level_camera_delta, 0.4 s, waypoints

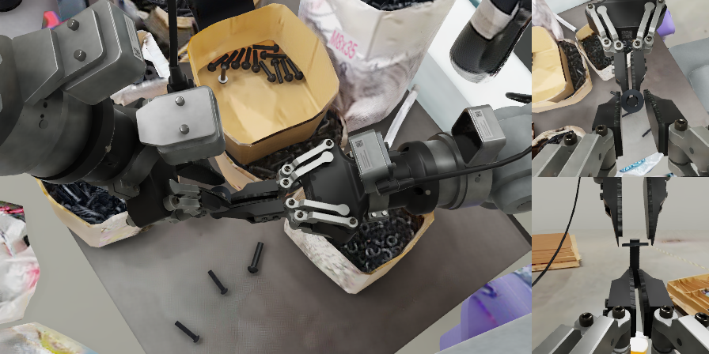R 24 600 245, -97 -7 -23, -23 0 97, 7. L 17 565 243, 54 83 14, 25 1 -97, 18. Camera 860, 9 90 42, 99 -10 0

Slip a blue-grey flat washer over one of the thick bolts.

R500500499500500500493 L500502499497500511482
